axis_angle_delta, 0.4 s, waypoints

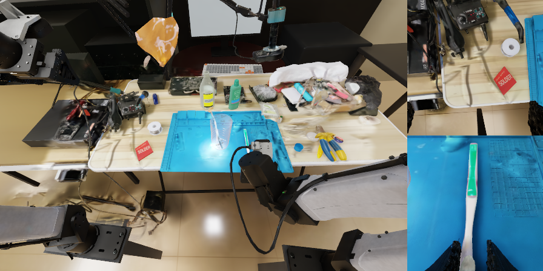R 272 -142 23, 82 6 -57, 7 -100 0, 24. L 279 358 317, 49 2 -87, 2 -100 -1, 94. Camera -23 -31 511, 62 10 -78, 10 -99 -5

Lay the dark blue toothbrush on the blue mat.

right position: -1.4 -0.5 2.3; rotation: -0.92 0.25 0.30 2.8; gripper: 2.4
left position: 0.0 0.0 0.0
